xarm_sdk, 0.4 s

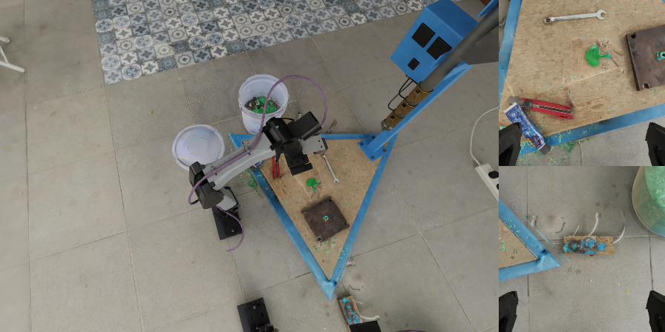R 277 -276 307, 49 -1 -87, -2 -100 0, 90. L 293 276 278, 42 -3 -91, -6 -100 0, 86. Camera 27 7 1054, 11 35 -93, 96 -30 0
right.set_servo_cartesian([276.5, -276.0, 306.7, -179.8, -29.2, -1.3])
right.set_gripper_position(850)
left.set_servo_cartesian([293.2, 276.2, 278.5, -179.9, -25.0, -3.7])
left.set_gripper_position(819)

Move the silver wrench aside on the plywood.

left.set_servo_cartesian([351.1, 276.6, 228.8, -178.5, -22.9, -25.0])
left.set_gripper_position(669)
